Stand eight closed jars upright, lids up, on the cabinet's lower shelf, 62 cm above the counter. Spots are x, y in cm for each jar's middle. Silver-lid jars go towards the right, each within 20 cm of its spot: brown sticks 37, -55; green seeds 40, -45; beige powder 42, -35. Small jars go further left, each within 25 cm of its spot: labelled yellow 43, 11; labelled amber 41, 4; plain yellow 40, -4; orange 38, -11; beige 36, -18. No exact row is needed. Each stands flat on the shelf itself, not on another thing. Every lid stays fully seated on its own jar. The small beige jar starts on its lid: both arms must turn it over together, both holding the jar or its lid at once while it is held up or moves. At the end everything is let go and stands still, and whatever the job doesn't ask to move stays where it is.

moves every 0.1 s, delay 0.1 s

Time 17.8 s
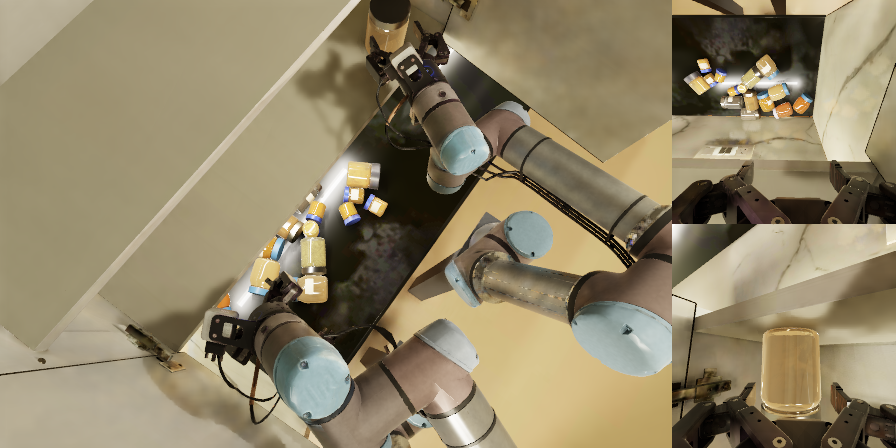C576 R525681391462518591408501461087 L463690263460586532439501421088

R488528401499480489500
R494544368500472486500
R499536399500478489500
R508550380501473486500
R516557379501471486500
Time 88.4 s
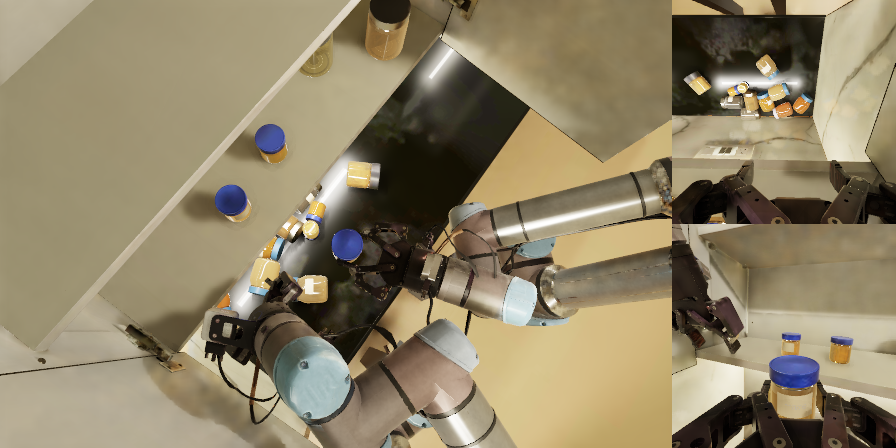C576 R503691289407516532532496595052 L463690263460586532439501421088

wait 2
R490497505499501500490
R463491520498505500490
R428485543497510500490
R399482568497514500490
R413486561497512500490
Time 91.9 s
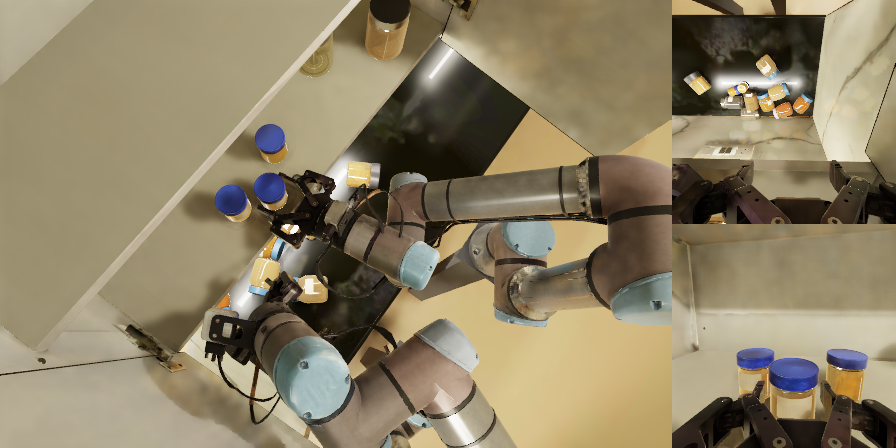C576 R469689314414517547548500588071 L463690263460586532439501421088

R516485491500500500505
R517485491
R517485491
R517485490
R514487492
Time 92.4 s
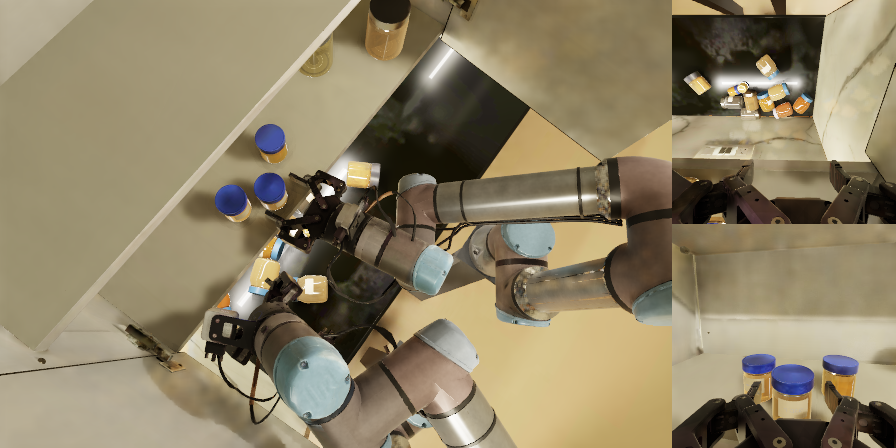C576 R473685311414517547548500588076 L463690263460586532439501421088

R510491494
R507495497
R504498498
R503499499
hold
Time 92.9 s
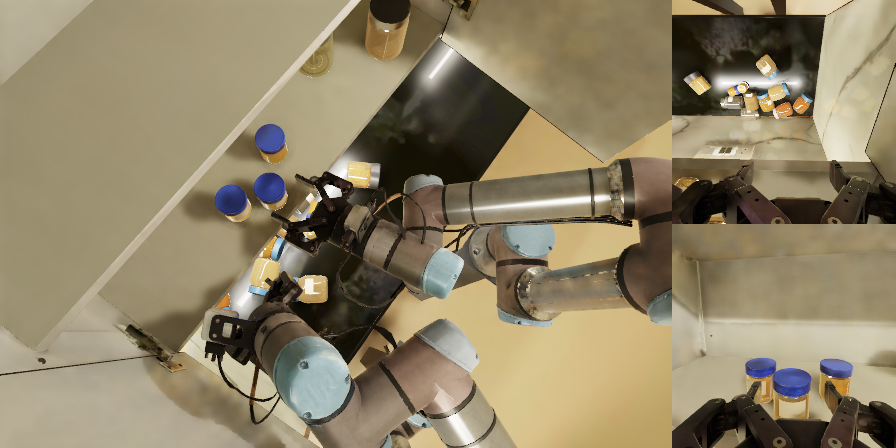C576 R476682310414517547548500588076 L463690263460586532439501421088

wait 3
R512518489498500499500
R535549470496501499500
R548564462495501499500
R543556467496501499500
R532540477497501500500
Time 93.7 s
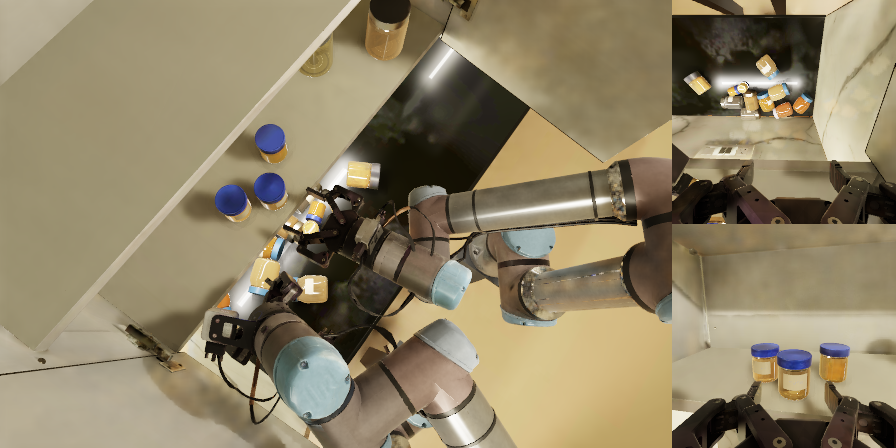C576 R484693304414519547549503587076 L463690263460586532439501421088

R519523487
R509511494
R504505497
R502503499
hold
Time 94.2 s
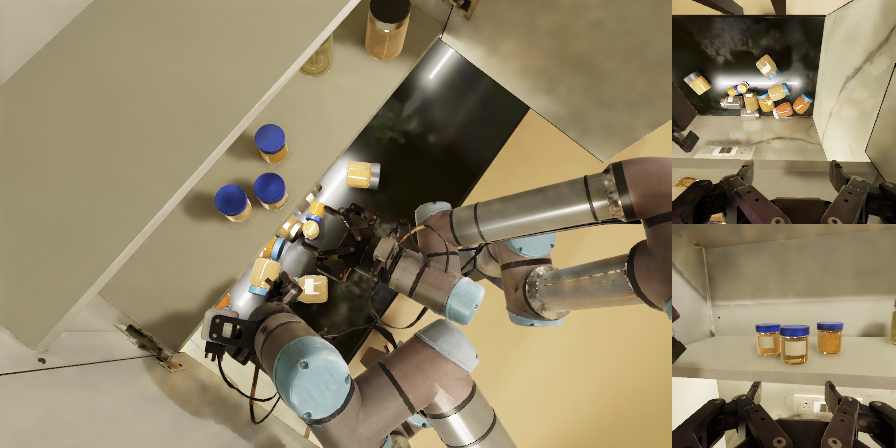C576 R488698300414520548549504587076 L463690263460586532439501421088

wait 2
R496505501500500499500
R487520504499500496500
R475543509498501493500
R461572517496502488500
R451603525493503484500
R447633533491505480500
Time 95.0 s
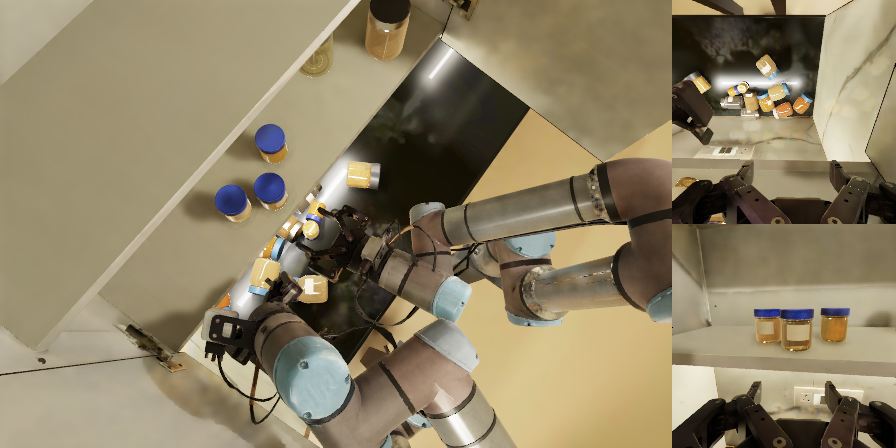C576 R482710303416527548550502586076 L463690263460586532439501421088

R459611528492504484500
R463631534490505482500
R476597526493504487500
R480622533490505483500
R487646538488507481500
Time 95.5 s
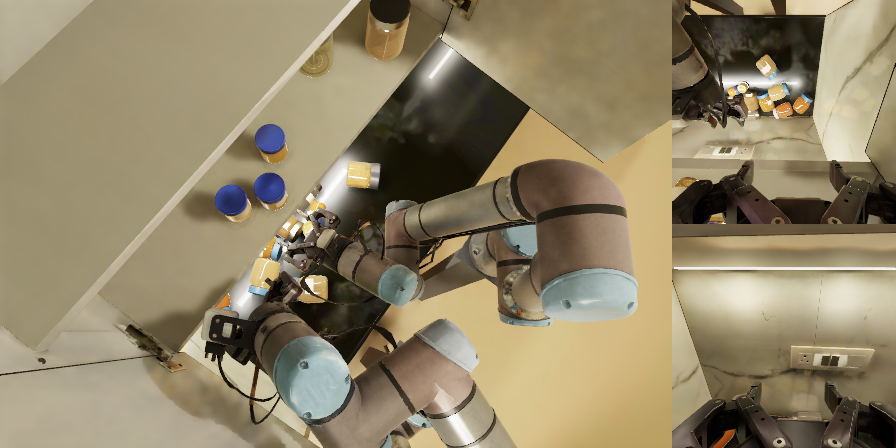C576 R470746312425545548554500584076 L463690263460586532439501421088

R492622532490506484500
R502642535487507482500
R505605526490506487500
R515622528488507485500
R525633528486508483500
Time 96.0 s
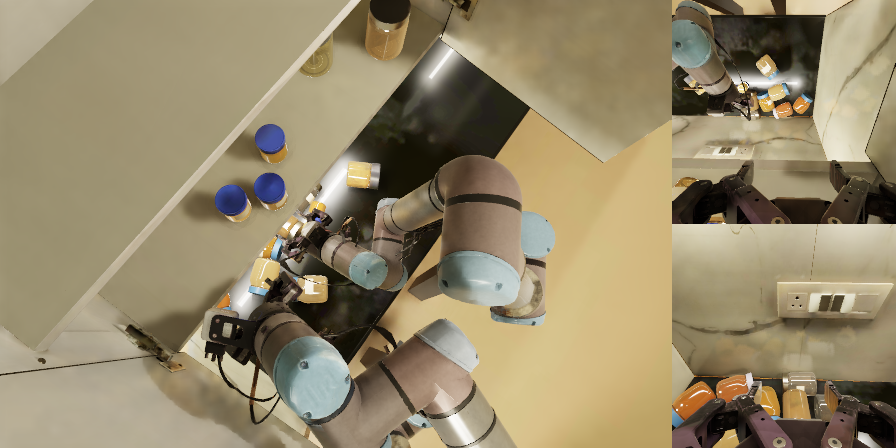C576 R470784321438563547560499580076 L463690263460586532439501421088

R523608522489507486500
R530613520488508486500
R535607517488508487500
R536598514488508488500
R531579510490506490500
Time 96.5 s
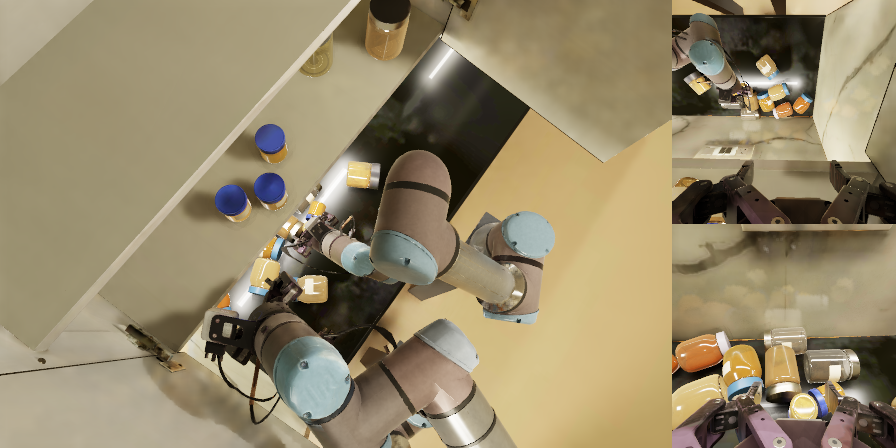C576 R478819328452577542566499575076 L463690263460586532439501421088

R522554506493504493500
R513532504496503496500
R507517502498501498500
R503508501
R501504501
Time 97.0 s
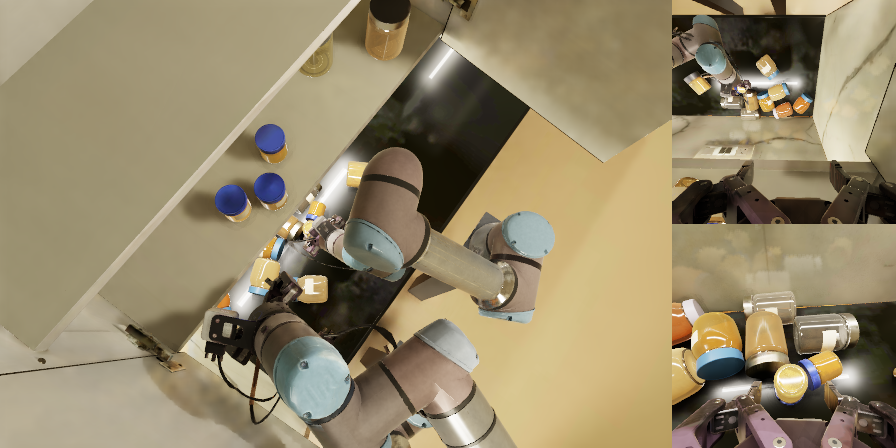C576 R484832329459582539569500573076 L463690263460586532439501421088

hold
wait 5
R497503501500505500500 L500497506503502501500
R494507502500509500500 L500494511506504502500
R493512504500512500500 L500492517508506503500
R492513504500513500500 L501491518509506504500
